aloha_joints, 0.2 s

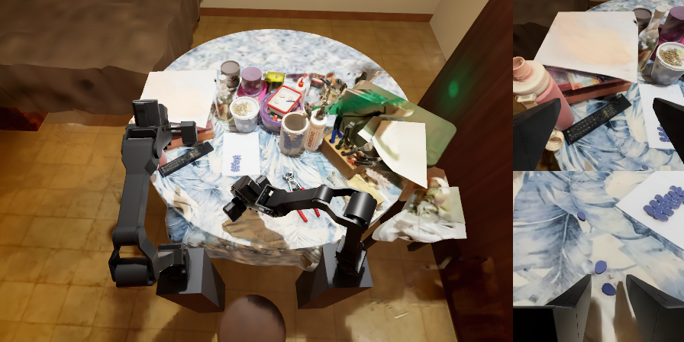R joints 59 102 47 8 12 12, 249 77 23, 52 46 -72, 67 -74 2, 32. L joints 1 69 74 -43 -1 0, 353 276 281, 78 3 -63, 3 -100 -1, 86. Camera -195 31 940, 51 -2 -86, -3 -100 0
[0.010, 1.206, 1.292, -0.759, -0.015, -0.005, 1.00, 1.032, 1.779, 0.824, 0.134, 0.213, 0.205, 0.37]

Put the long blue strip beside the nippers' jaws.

[0.010, 1.206, 1.292, -0.759, -0.015, -0.005, 1.00, 1.030, 1.737, 0.854, 0.061, 0.212, 0.203, 0.54]
